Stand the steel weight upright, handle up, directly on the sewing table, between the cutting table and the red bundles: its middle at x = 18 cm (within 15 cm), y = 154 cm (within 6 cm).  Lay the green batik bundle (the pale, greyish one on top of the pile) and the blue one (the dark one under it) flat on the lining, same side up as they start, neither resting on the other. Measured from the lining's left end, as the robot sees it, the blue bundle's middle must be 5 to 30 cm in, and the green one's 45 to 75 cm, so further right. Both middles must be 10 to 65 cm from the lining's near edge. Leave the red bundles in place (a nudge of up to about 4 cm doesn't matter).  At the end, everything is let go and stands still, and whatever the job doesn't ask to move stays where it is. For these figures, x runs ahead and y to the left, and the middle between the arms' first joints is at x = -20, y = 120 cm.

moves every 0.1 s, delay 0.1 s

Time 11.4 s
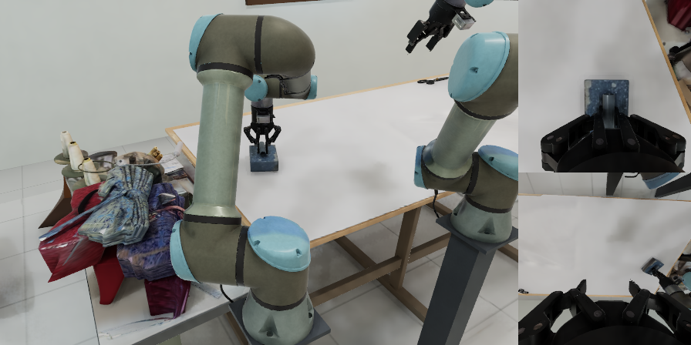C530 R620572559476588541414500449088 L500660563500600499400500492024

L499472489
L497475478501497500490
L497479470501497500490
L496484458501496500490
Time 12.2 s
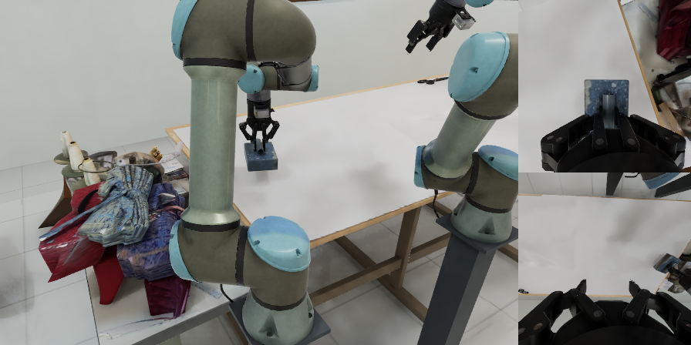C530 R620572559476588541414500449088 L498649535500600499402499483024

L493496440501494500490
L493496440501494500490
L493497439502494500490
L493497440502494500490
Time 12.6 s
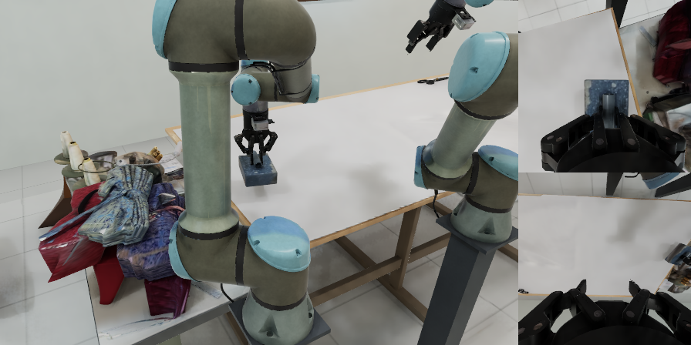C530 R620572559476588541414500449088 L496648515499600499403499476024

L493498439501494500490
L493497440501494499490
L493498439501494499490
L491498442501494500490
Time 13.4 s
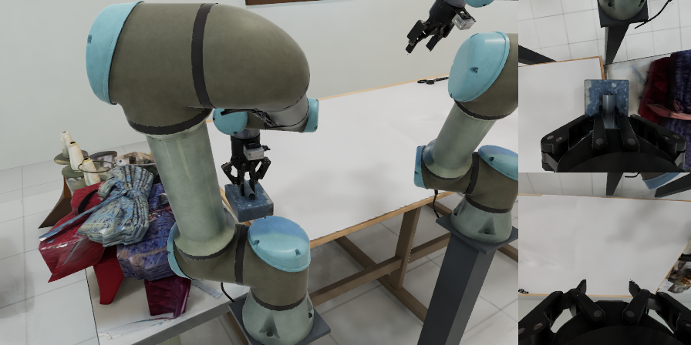C530 R620572559476588541414500449088 L490648470500600500408500462024

L483502468500496500490
L482506469501496500490
L483510469501496500490
L485518473501497500490
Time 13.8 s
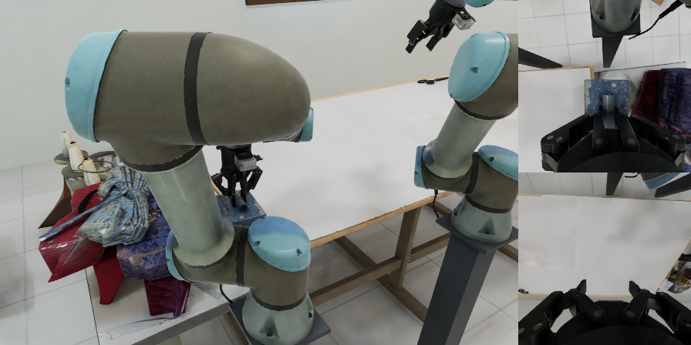C530 R620572559476588541414500449088 L485650458499600499410499457024

L487521478501497500490
L491529485
L493534488501498500490
L496540495
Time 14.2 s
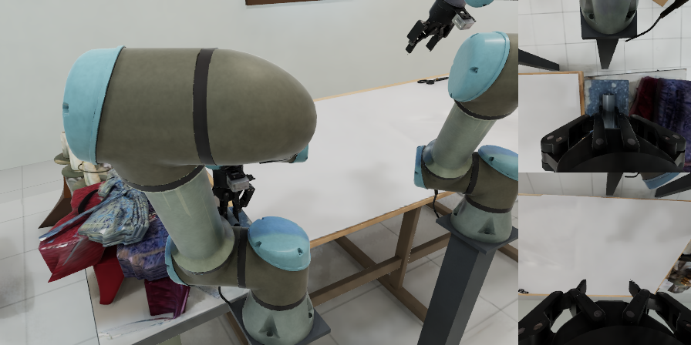C530 R620572559476588541414500449088 L481660450499600500411499455024

L498540498
L498538505
L496535508
L495529513
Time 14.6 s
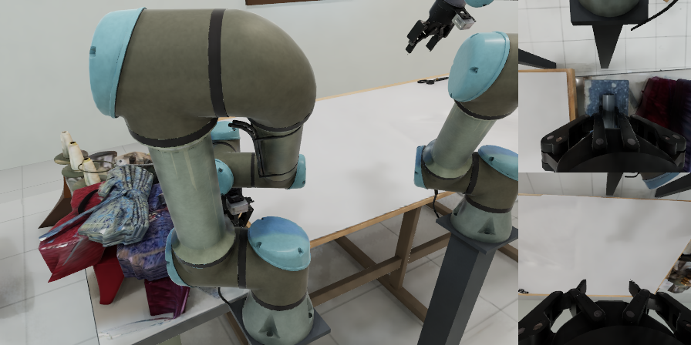C530 R620572559476588541414500449088 L480674451499600500411500454024

L494525513
L494521514
L494521515
L496519512
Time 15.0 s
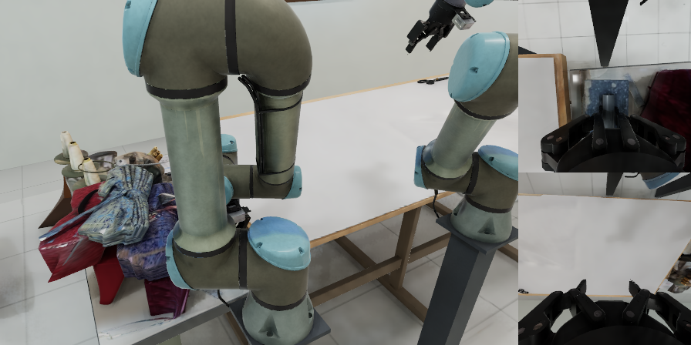C530 R620572559476588541414500449088 L478682455499600500411499454024

L497517509
L499512505
L500509503
L500504502
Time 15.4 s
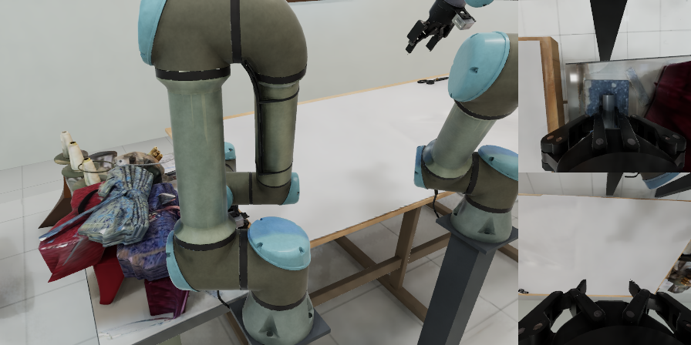C530 R620572559476588541414500449088 L477688457499600500411499454024

L500502501
hold
hold
L500499501500500500514
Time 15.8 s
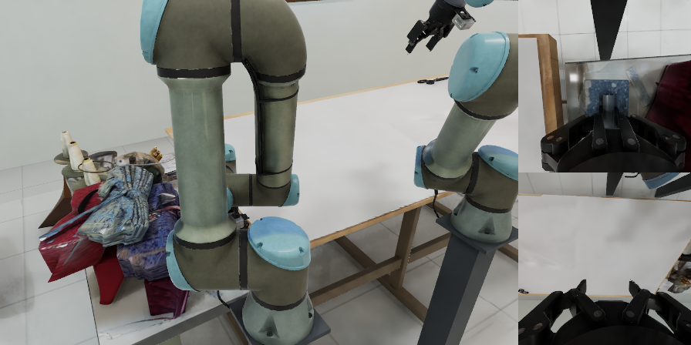C530 R620572559476588541414500449088 L477689457499600500411500454024

L500499501500500500514
L500499501500500500514
L500500500500500500508
L500495499
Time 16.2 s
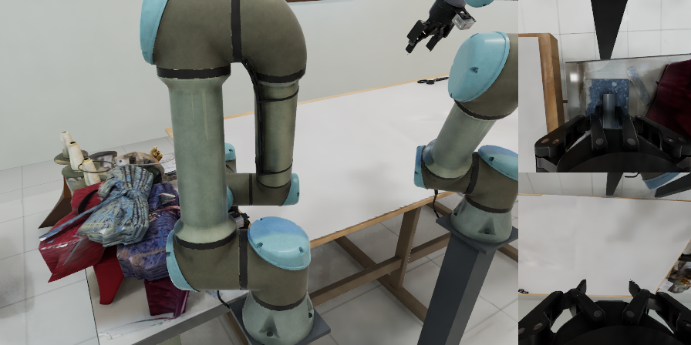C530 R620572559476588541414500449088 L477689458499600500411500454038

L500489499
L500475499
L500466500
L500450500
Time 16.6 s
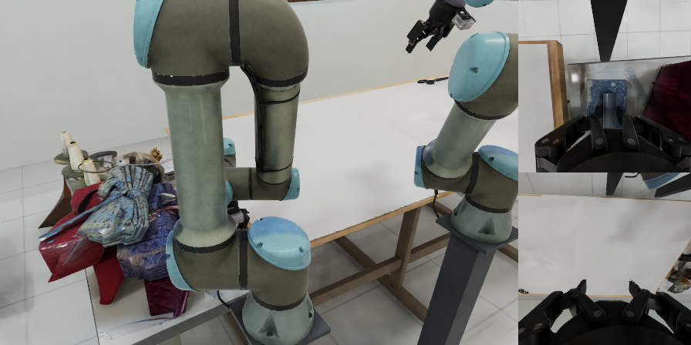C530 R620572559476588541414500449088 L477681457499600500411500454038

L500441500
L499431500
L499429500
L493428499
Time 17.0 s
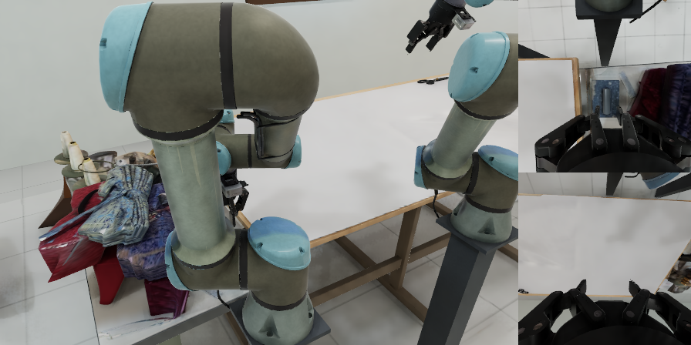C530 R620572559476588541414500449088 L477661457499600500411500454038

L487429499500501500500
L477438498500502500500
L471445498500503500500
L460458497500504500500
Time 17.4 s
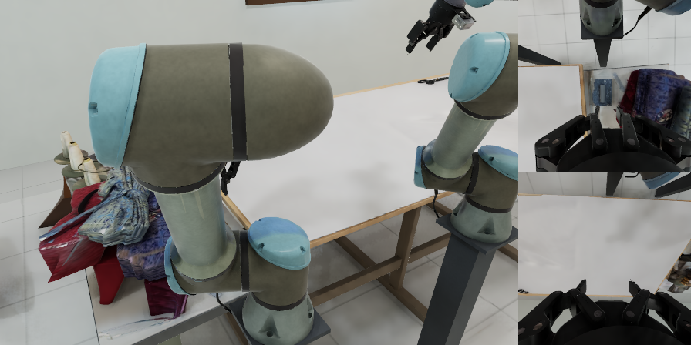C530 R620572559476588541414500449088 L471636457499600500410500456038

L453465498500505500500
L442478497499506500500
L436484497499506500500
L429494496499506499500
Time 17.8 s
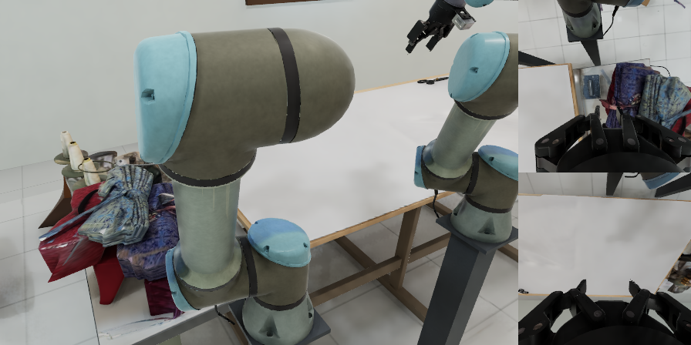C530 R620572559476588541414500449088 L450624456499600500407499462038

L427497497500507500500
L432504497500506500500
L438507497500506500500
L453514498500504499500
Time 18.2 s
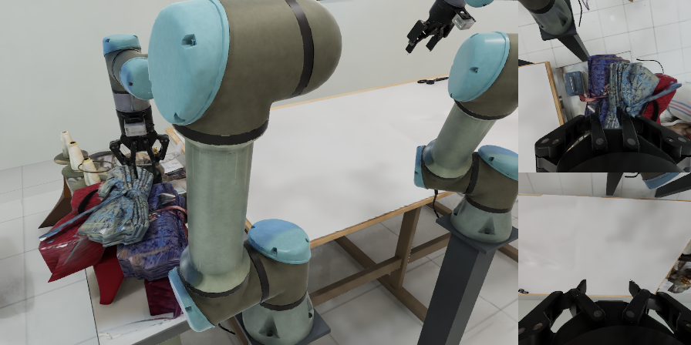C530 R620572559476588541414500449088 L427624454499600500405500469038

L464517498500504500500
L482518499
L490516499
L498510499
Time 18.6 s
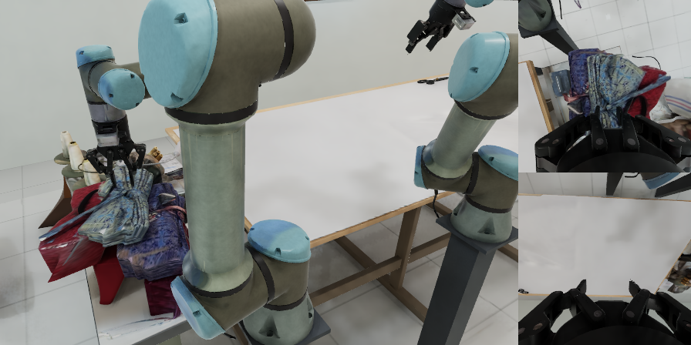C530 R620572559476588541414500449088 L415630453499600501404499473038

L499505499
hold
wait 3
L500504499
L500508499
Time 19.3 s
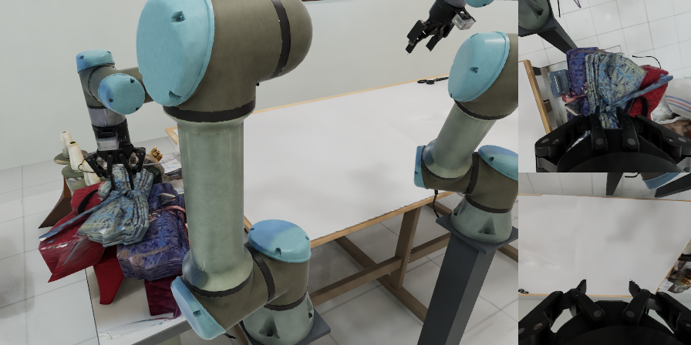C530 R620572559476588541414500449088 L415632453499600500404500473038

L499514499
L499518499
L499517499
L499513499
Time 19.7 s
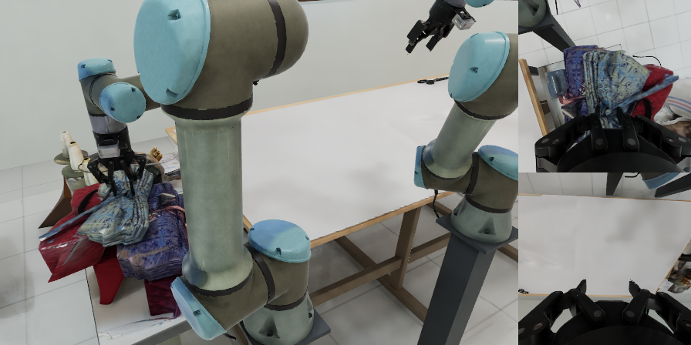C530 R620572559476588541414500449088 L414637453499600500404500473038

L500507499
L500504499
L501502499
L501502499
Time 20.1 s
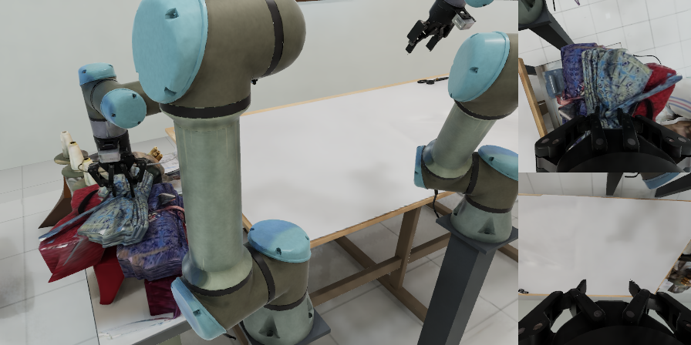C530 R620572559476588541414500449088 L414638453499600501404499473038

L501502499
L501502499
L501502499
L501502499
L501502499499500499463
L501502499499500499463
L501502499499500499463
L502501497500500499477
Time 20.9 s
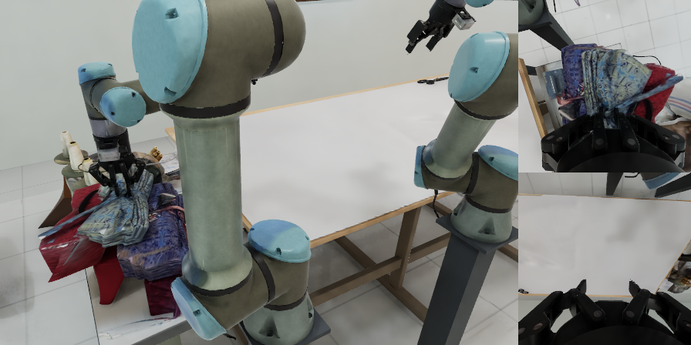C530 R620572559476588541414500449088 L414637453499600500404499473011

L501502498500500499490
L502497497500500500490
L501499498500500500490
L501499498
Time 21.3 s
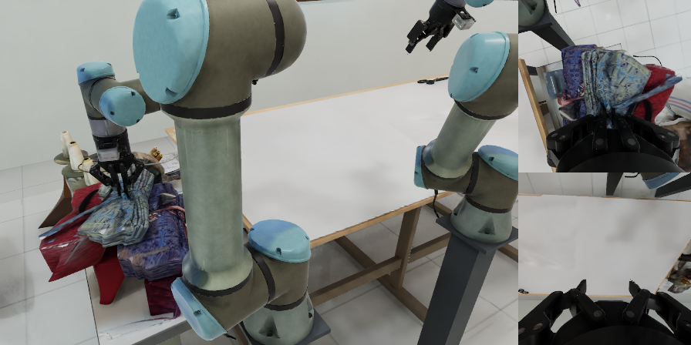C530 R620572559476588541414500449088 L414637452500600501404500473010

hold
hold
L501495500
L501491501
L502480502
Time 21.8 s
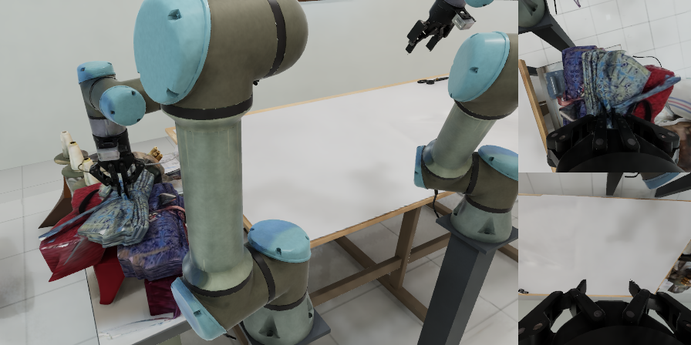C530 R620572559476588541414500449088 L414636452500600500404500473010

L503473503
L505461503
L506455504
L510454507
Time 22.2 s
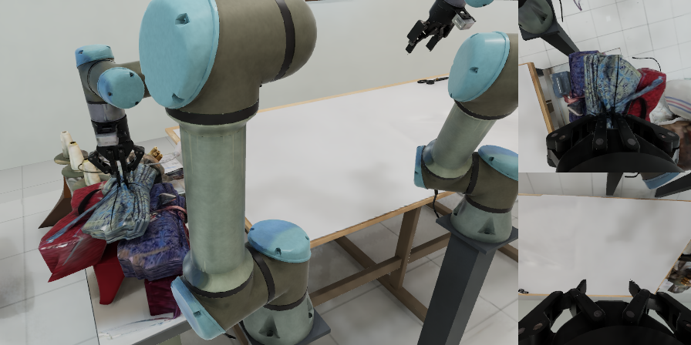C530 R620572559476588541414500449088 L416626452500600500404500473010

L514458510
L521465514501501499490
L526470517
L536479522502501498490
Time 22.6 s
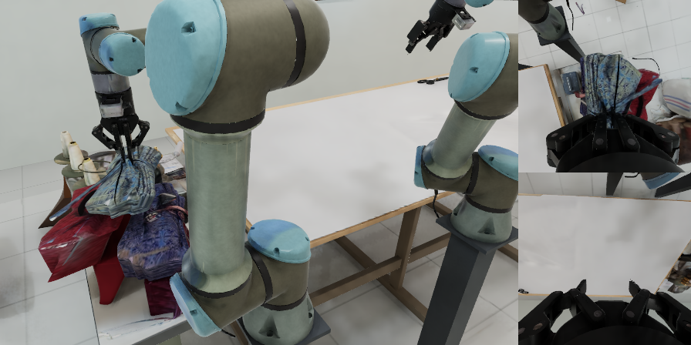C530 R620572559476588541414500449088 L421612456501600500404500474010

L542484526502501498490
L552492531503502498490
L558499534503502498490
L563505537503502497490
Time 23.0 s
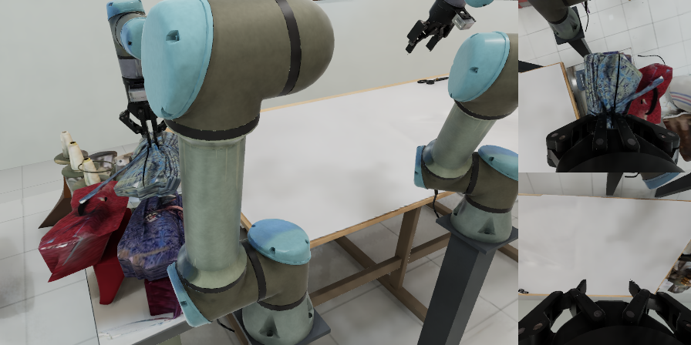C530 R620572559476588541414500449088 L440608468503600503403504476010

L564508539503502497490
L565509539503502497490
L565509539503502497490
L565509539503502497490
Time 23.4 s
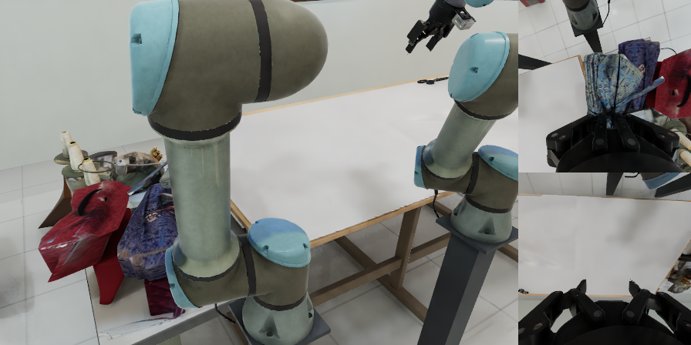C530 R620572559476588541414500449088 L463611483507600506403508478010

L565510539502502497490
L566510539502502497490
L566510539502502497490
L566509539503502497490
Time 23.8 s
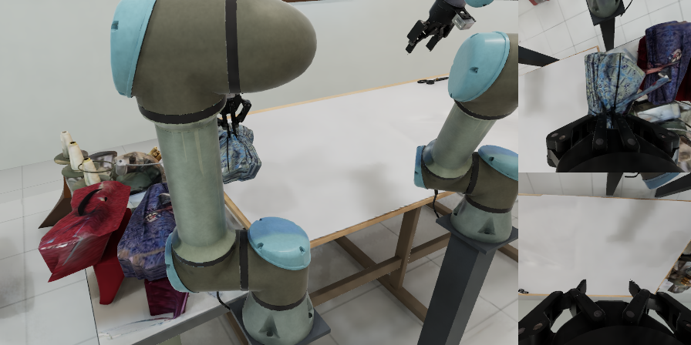C530 R620572559476588541414500449088 L487615498511599508403512481010

L565510539503502497490
L565509539503502497490
L566509540503502497490
L566508539503502497490
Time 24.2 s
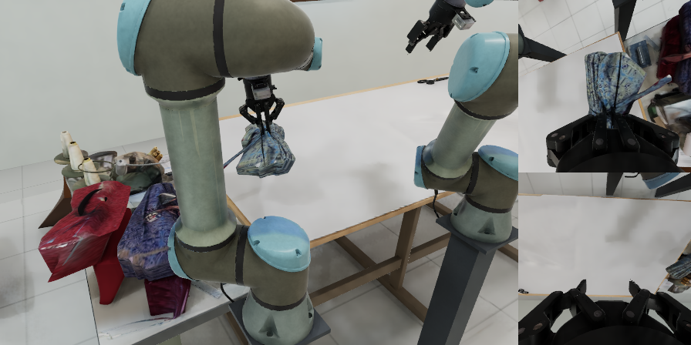C530 R620572559476588541414500449088 L510619512514598511403516484010

L566509539503503496490
L566509539503503496490
L566509540503502497490
L566508540503502497490
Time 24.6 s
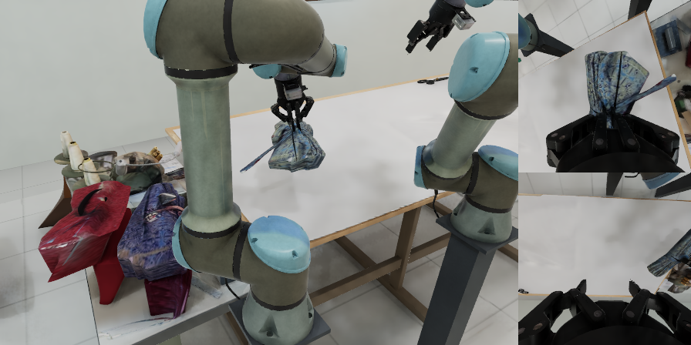C530 R620572559476588541414500449088 L530623525519597514403520487010

L566509539502502497490
L566509539502502496490
L567509539503502497490
L567508539503502497490
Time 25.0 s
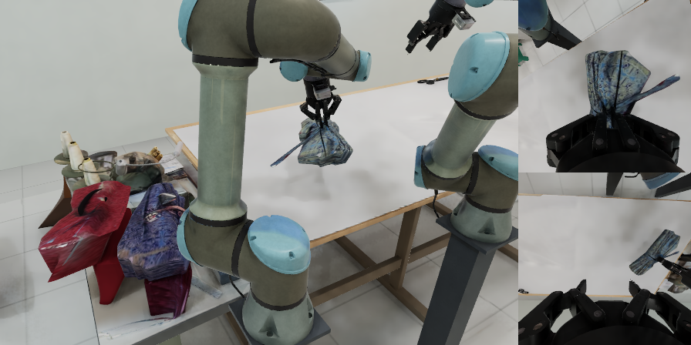C530 R620572559476588541414500449088 L554626541522596516403524490010

L567509539503502497490
L566511539502502497490
L565513538503502497490
L562518536503502497490
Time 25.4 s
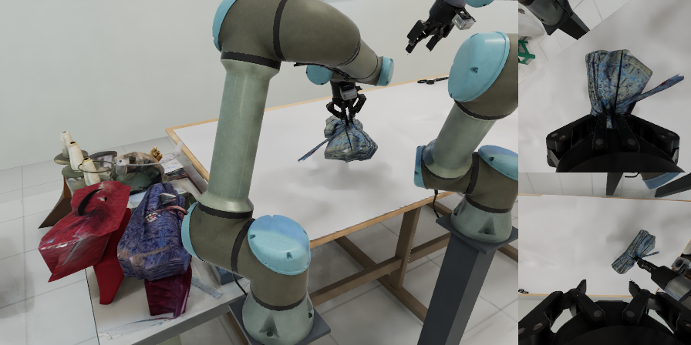C530 R620572559476588541414500449088 L577631556526595518404527493011

L559522534503502497490
L550528529502502497490
L543530525501502497490
L531534517
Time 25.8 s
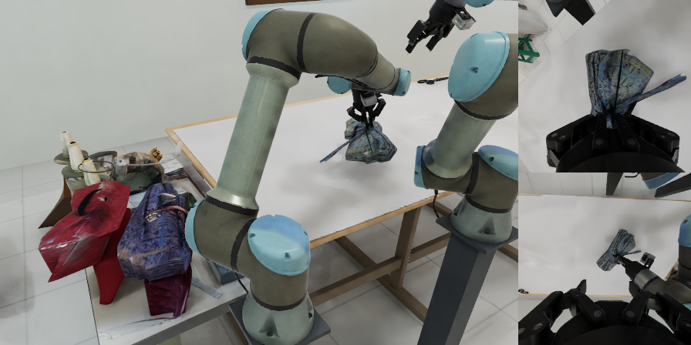C530 R620572559476588541414500449088 L597640568529593520405531497011

L525535514
L514533507
L509530505501500499490
L504522502
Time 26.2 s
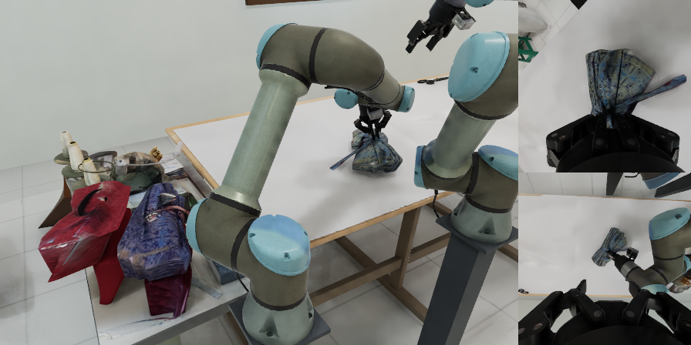C530 R620572559476588541414500449088 L604654573531593521405532497011

L502517501
L501507500
L500504499
hold
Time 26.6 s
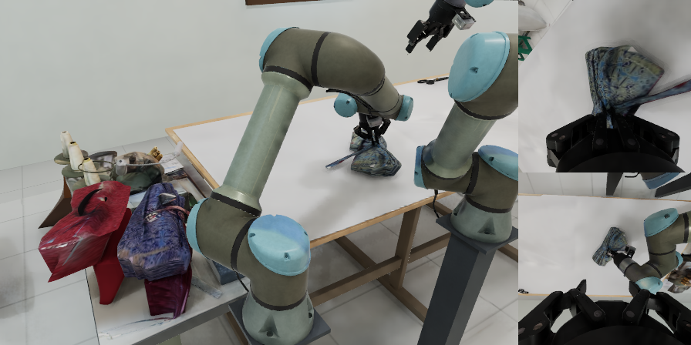C530 R620572559476588541414500449088 L605658573531593521405532497011

hold
hold
L501500500500500500514
L501499500500500500514
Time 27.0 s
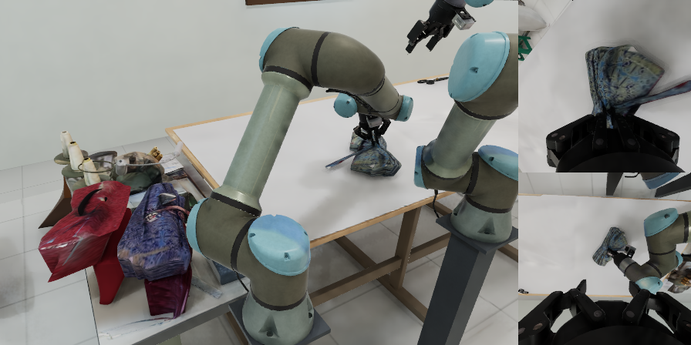C530 R620572559476588541414500449088 L605658573531593521405532497011

L501499500500500500514
L501499500500500500506
L499493499
L498488499
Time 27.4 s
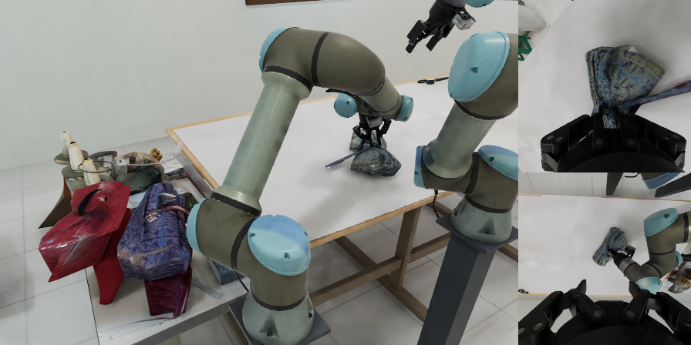C530 R620572559476588541414500449088 L605658573531593521405532497024

L494476497501500500506
L491469496500500500506
L482464491500499500510
L476467487499498501505
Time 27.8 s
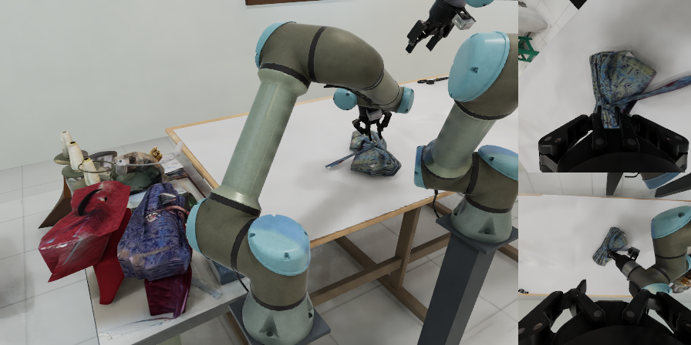C530 R620572559476588541414500449088 L602648571531593521405532497030

L462472477499497501506
L453477471498496502500
L443485463498495502500
L441489461498494502500
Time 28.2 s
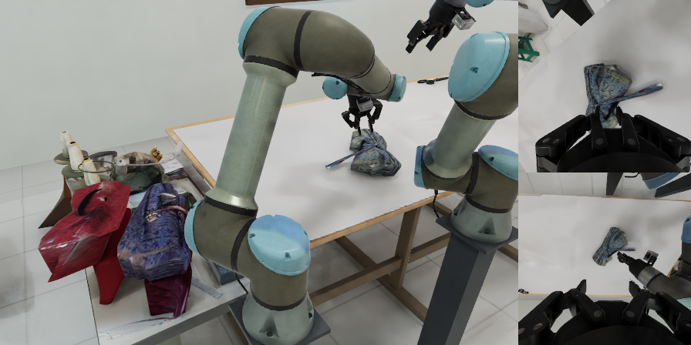C530 R620572559476588541414500449088 L589641562529594520405530493036

L438495460498493502500
L439495461497493502500
L439497460497494503500
L439497459497494503500
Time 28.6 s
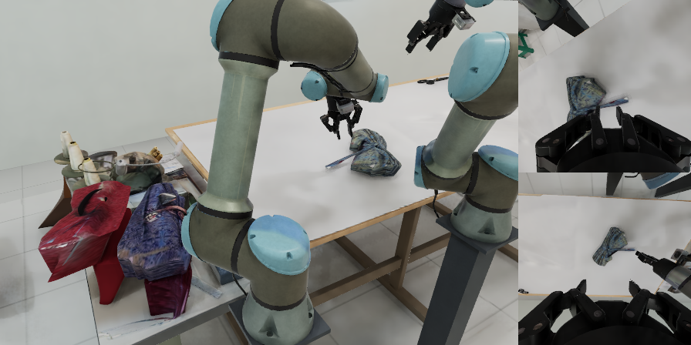C530 R620572559476588541414500449088 L568639547524595519405527484036

L438498459497494503500
L438497460497493502500
L438497459497493502500
L439497459497493502500
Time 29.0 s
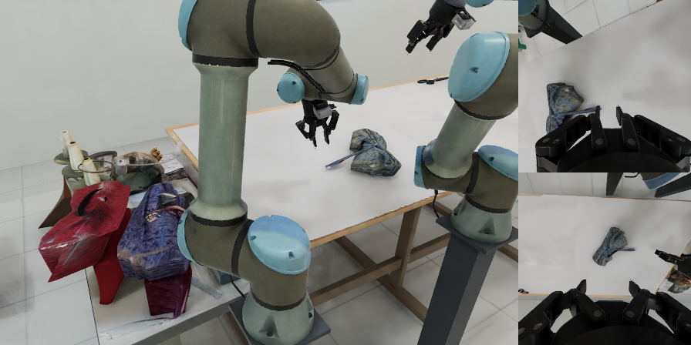C530 R620572559476588541414500449088 L546638531520597517406524476036

L438498459497494503500
L438498459497494503500
L438498459498494503500
L439498459498493502500
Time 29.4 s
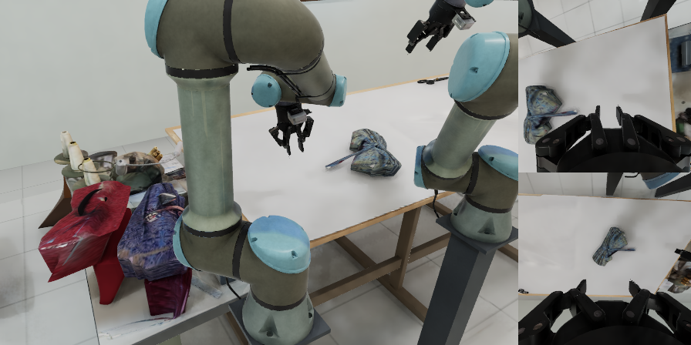C530 R620572559476588541414500449088 L521637513515598514408519466036

L439498459497493502500
L439498459497493502500
L439498458497494503500
L439498458497494503500
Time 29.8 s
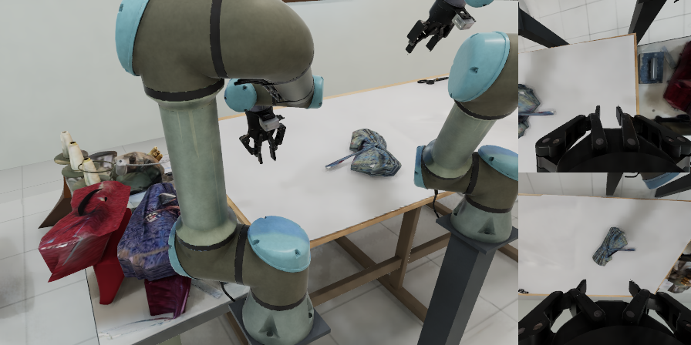C530 R620572559476588541414500449088 L502637499512599512410516459036

L439498458497494503500
L439498459497494502500
L439499459497494503500
L439499458497493503500
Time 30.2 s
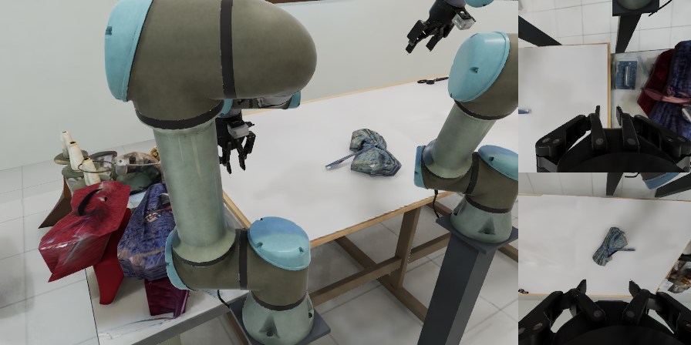C530 R620572559476588541414500449088 L480636483508599508413511451036

L439499458497493503500
L439498458497494502500
L439499458497494502500
L439499459497494502500
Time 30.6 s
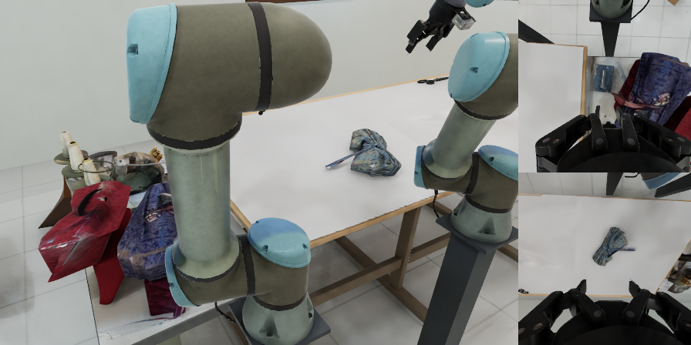C530 R620572559476588541414500449088 L458636467504600505417506444036

L443503461497494503500
L446506464497495502500
L458512471498496502500
L466515478499496501500
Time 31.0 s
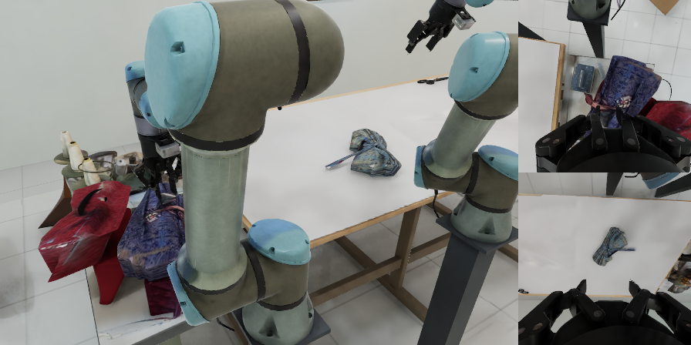C530 R620572559476588541414500449088 L436638451501600501422501437036

L482516488
L490515493
L498509498
L499504498
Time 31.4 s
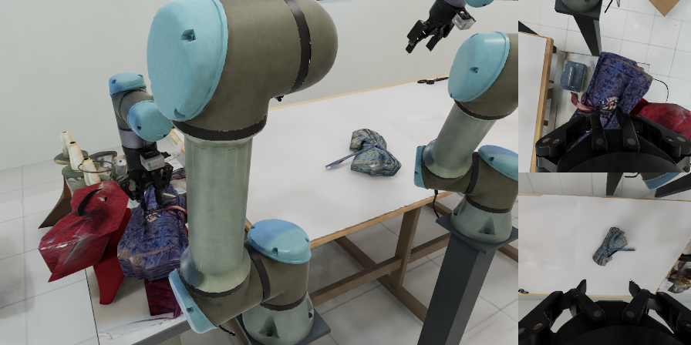C530 R620572559476588541414500449088 L432643448501600501423501436036

hold
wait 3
L499504499
L499508500
L499516500
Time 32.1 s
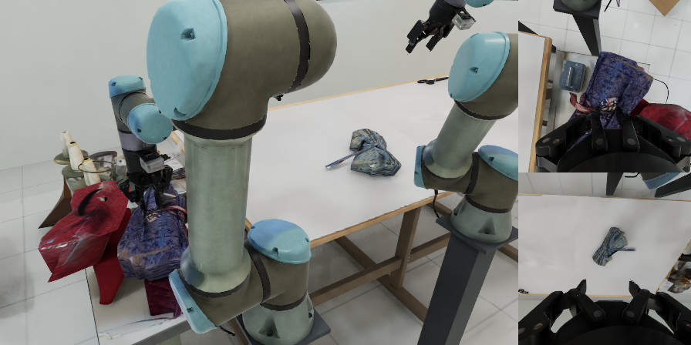C530 R620572559476588541414500449088 L432644448500600501423501436036

L500520500
L500519500
L500515500
L500508500
